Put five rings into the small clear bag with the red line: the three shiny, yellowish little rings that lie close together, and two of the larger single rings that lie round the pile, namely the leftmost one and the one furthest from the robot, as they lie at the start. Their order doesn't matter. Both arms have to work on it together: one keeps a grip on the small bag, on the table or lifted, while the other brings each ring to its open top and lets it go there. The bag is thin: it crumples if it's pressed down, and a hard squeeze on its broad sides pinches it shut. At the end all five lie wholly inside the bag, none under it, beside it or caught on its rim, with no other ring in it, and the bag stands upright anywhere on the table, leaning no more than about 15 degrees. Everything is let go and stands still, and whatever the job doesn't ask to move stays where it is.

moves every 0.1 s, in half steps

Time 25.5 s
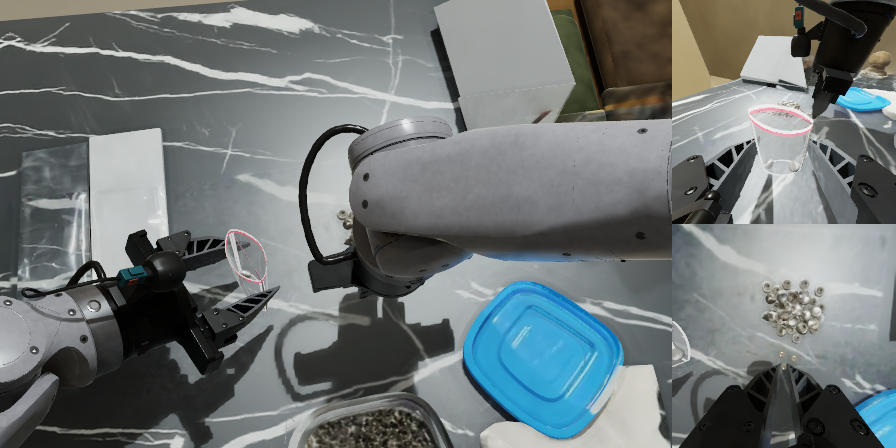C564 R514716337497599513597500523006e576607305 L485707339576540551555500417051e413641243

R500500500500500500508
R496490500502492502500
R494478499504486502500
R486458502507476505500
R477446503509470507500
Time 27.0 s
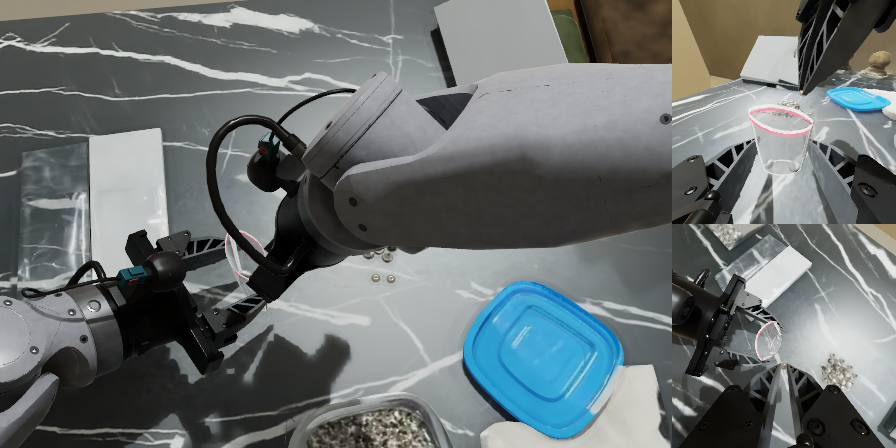C564 R491693337469593520559502580006e577594305 L485707339576540551555500417051e413641243

R467490504505484505500
R470494500503486504500
R478496501504488502500
R480496500504490502500
R488498501502494500500
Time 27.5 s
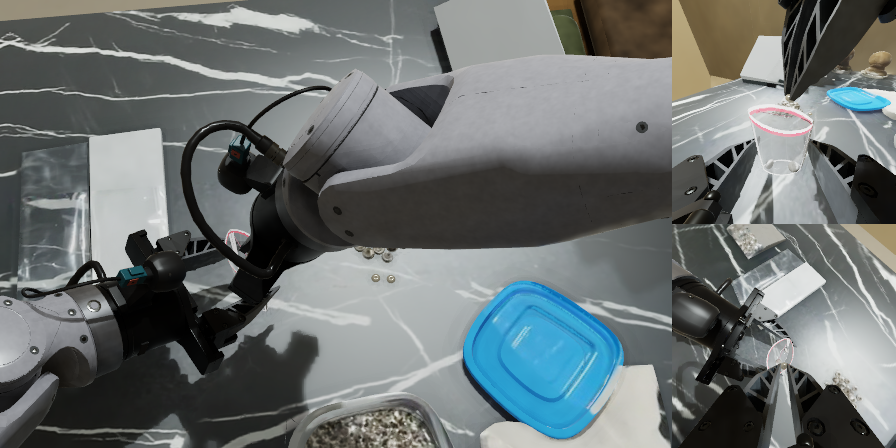C564 R485692337464591519550501587006e574594306 L485707339576540551555500417051e413641243

R490500501502494500500
R490502501502494500500
R488504501502494502500
R488506501502494502500
R492506501
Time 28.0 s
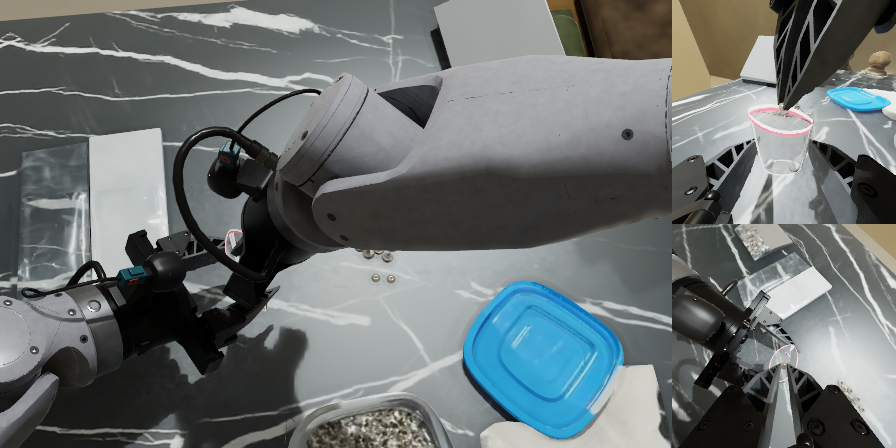C564 R483693337463591519546500589006e572595306 L485707339576540551555500417051e413641243

R494502501
R496498502
hold
hold
hold
R498498500500498500514
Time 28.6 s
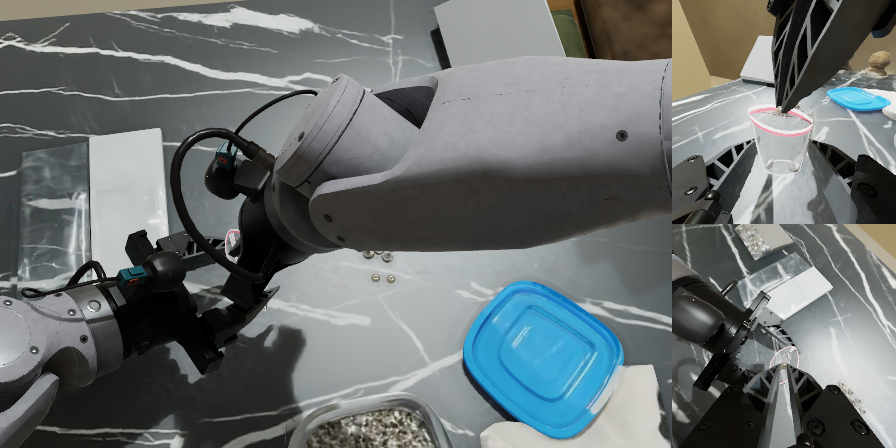C564 R483693337462591519545500589009e572595306 L485707339576540551555500417051e413641243

R498496500500498500512
R500490502502500500506
R500486502
R518492502496504498500
R538498505495508493500
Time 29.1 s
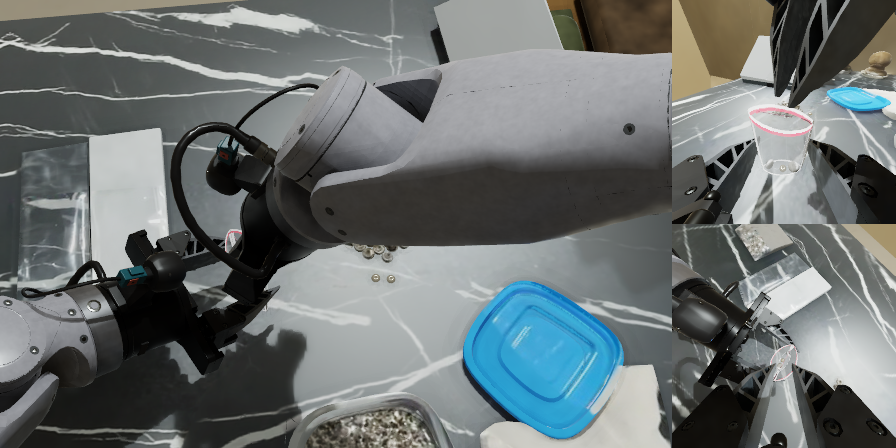C564 R484692337464591518547501589018e573594306 L485707339576540551555500417051e413641243

R552512506495512491500
R558524505493514491500
R560534505491516489500
R558538505491516489500
R556540505491516489500
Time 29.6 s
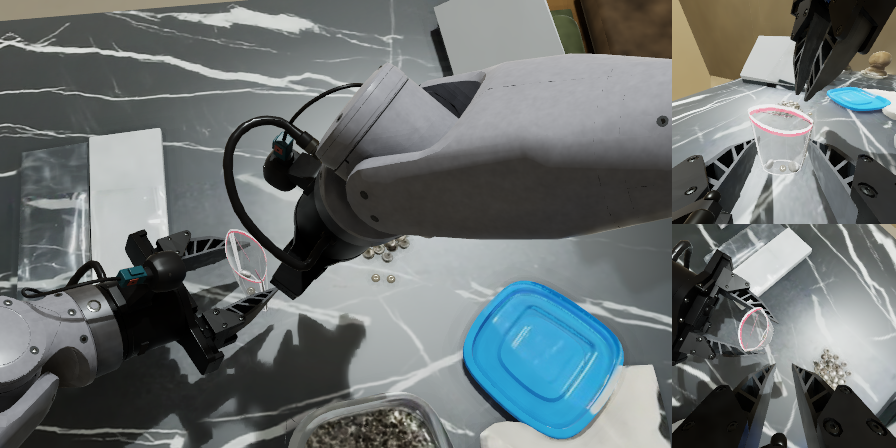C564 R497698339474595517557501582018e577595305 L485707339576540551555500417051e413641243

R556542505491516489500
R554544504491516489500
R550542502491514489500
R534528500495510493500
R528524501497508496500
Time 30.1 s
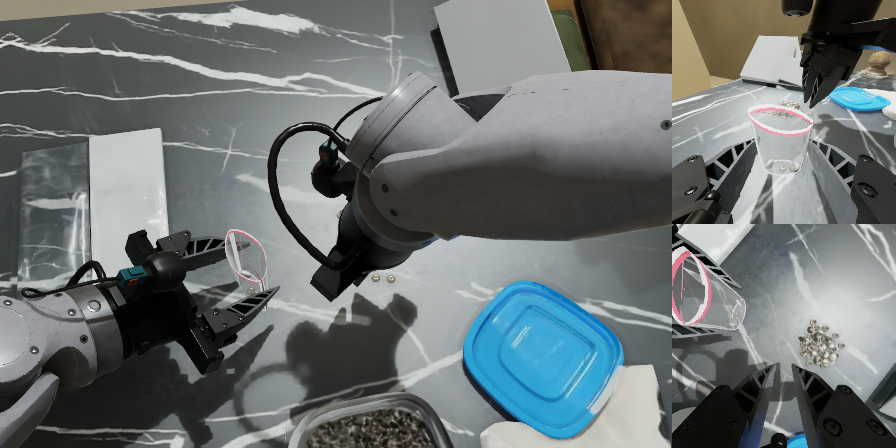C564 R508706340483598513566501575018e578599305 L485707339576540551555500417051e413641243

R526524501495508495500
R528526501495508493500
R522522501497506496500
R512514497
R510512497498504498500e492494503
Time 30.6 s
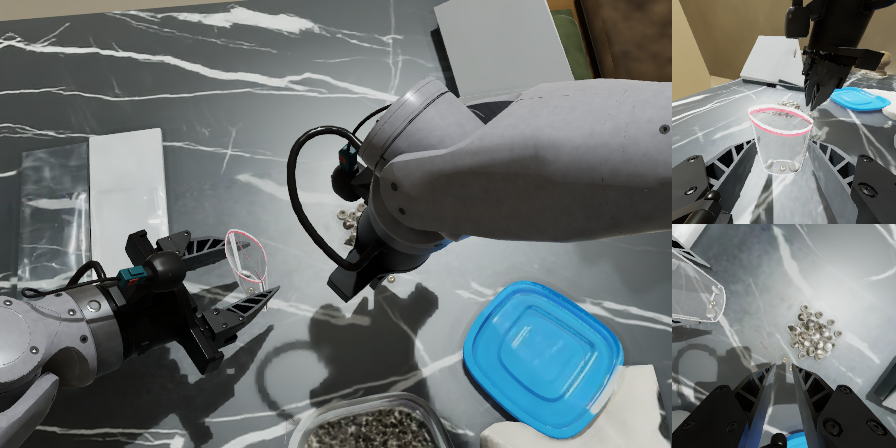C564 R513711340487599511570501571018e578601305 L485707339576540551555500417051e413641243

R512510499e490494503
R510508503498502496500
R510508503
R508510501498502498500
R510512497498504498500
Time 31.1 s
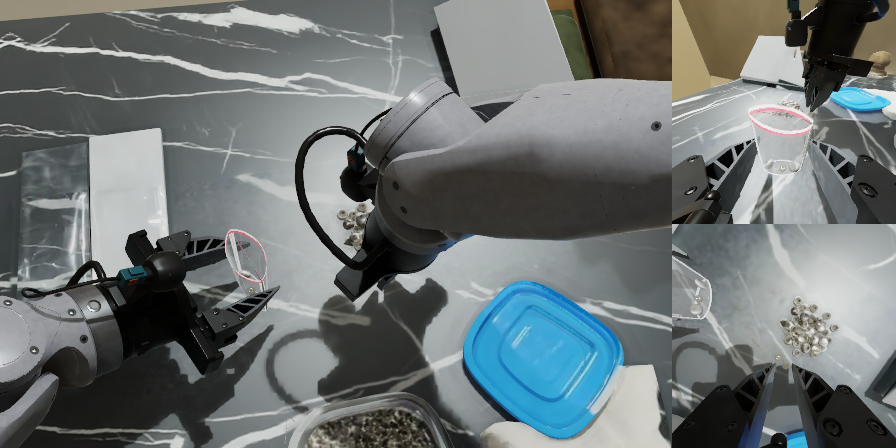C564 R515713341490599511572500569018e576600305 L485707339576540551555500417051e413641243

R508510497
R504506497
R502504498
R502502500
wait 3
R502506498
R504510498
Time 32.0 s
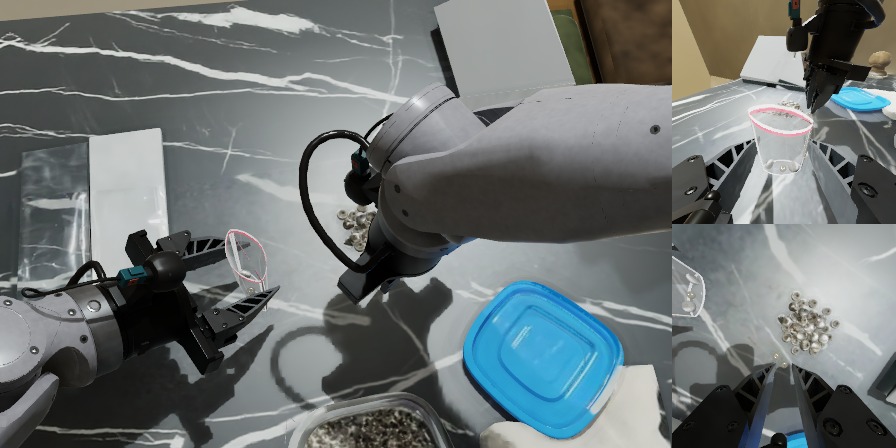C564 R516714340490599510573500569018e576601305 L485707339576540551555500417051e413641243

R504512497
R502512498
R502508498
R500506498498500500495
R500502500498500500495
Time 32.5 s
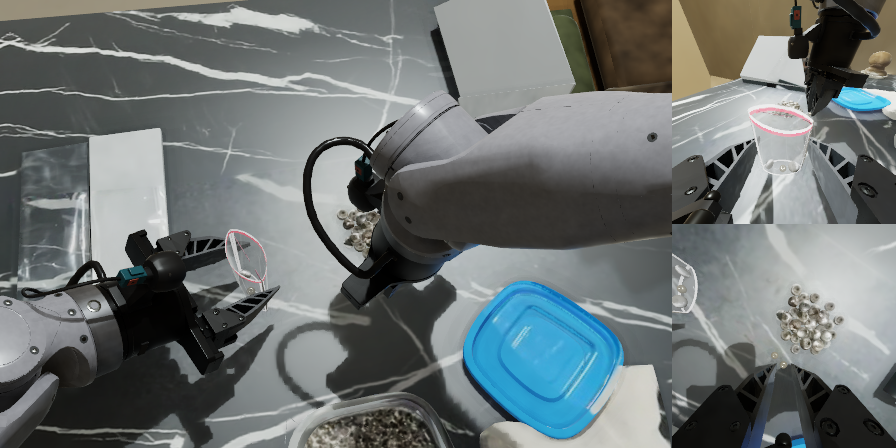C564 R516716340490599510573500568015e576602305 L485707339576540551555500417051e413641243

R500502500500500500495
R498500498500500500495
R500500498500500500495
R500500498500500500495
R500500500500500500495
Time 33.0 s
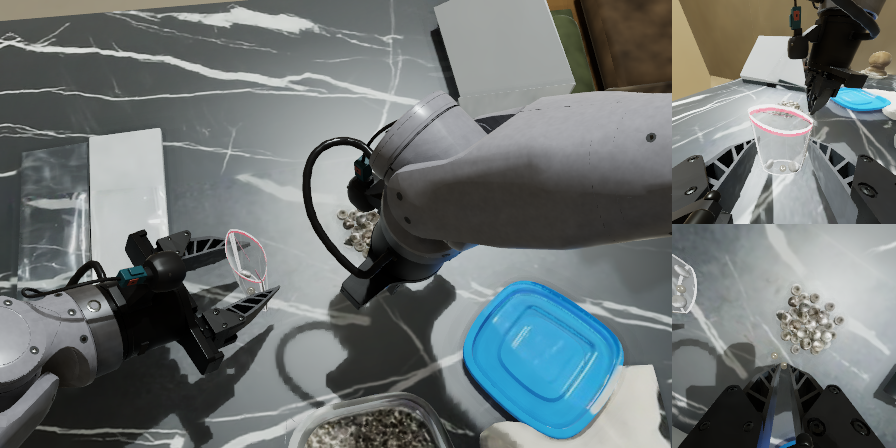C564 R516716340490599510573500569007e576602305 L485707339576540551555500417051e413641243

R500500500500500500495
R500500500500500500495
R492480499502494502508
R486460498505490507500
R464432502511484511500
R443414503512480516500
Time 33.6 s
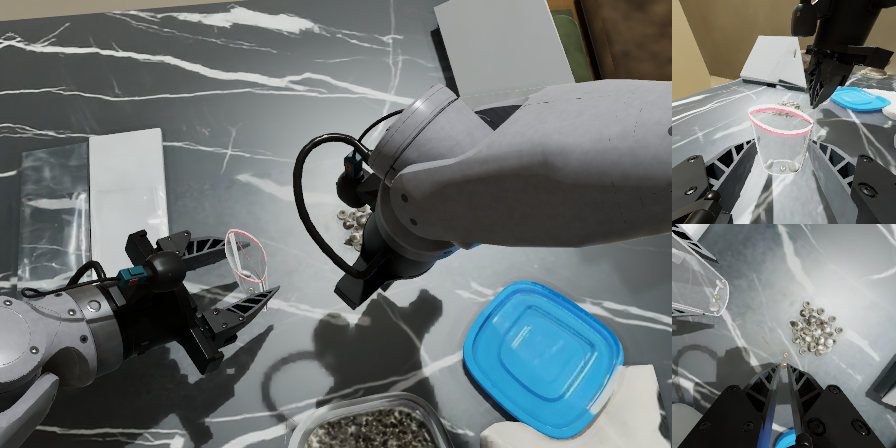C564 R511708339484598513566501575007e578598305 L485707339576540551555500417051e413641243

R425416501512478518500
R423430501512478518500
R428448497510480513500
R436460496509484511500
R460476497507490507500
